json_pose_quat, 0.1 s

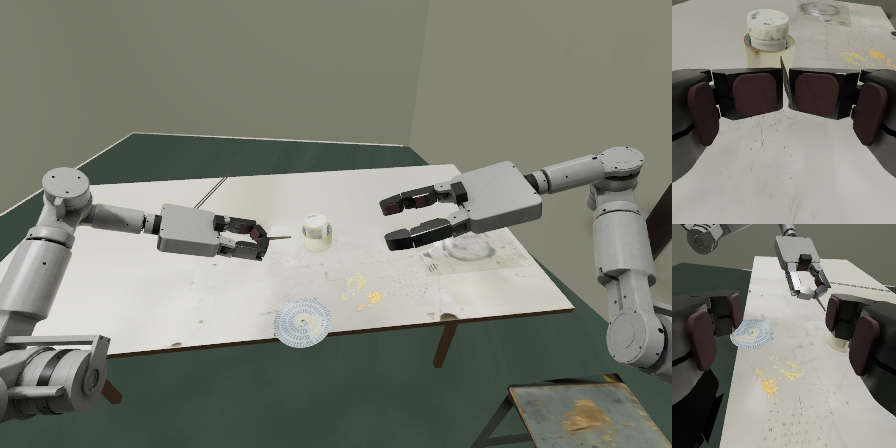R 612 -110 226, 3 94 -35, 100 -3 0, 101. L 731 182 70, 32 -83 -46, -93 -37 2, 4. Base. Camera 59 2 660, 79 0 -62, 0 -100 -1
{"right": {"position": [0.612, -0.110, 0.226], "rotation": [0.398, -0.588, -0.572, -0.411], "gripper": 0.101}, "left": {"position": [0.731, 0.182, 0.070], "rotation": [0.298, 0.709, -0.478, 0.424], "gripper": 0.004}, "base": [0.000, 0.000, 0.000]}

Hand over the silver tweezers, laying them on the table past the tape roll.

{"right": {"position": [0.614, -0.114, 0.226], "rotation": [0.396, -0.589, -0.571, -0.412]}, "left": {"position": [0.765, 0.292, 0.047], "rotation": [0.248, 0.751, -0.425, 0.440], "gripper": 0.003}, "base": [0.000, 0.000, 0.003]}
